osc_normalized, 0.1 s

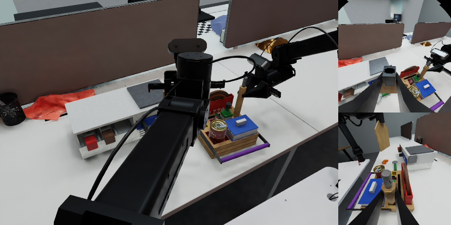R 369 -179 143, 3 98 -22, 99 -6 -12, 22. L 340 77 300, 87 -40 -27, -42 -91 0, 26. Camera -113 349 631, 68 -35 -65, -45 -89 0

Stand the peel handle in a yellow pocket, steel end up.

[0.001, -0.004, 0.001, 0.000, 0.000, 0.000, 1.00, 0.000, 0.000, 0.000, 0.000, 0.000, 0.000, 1.00]
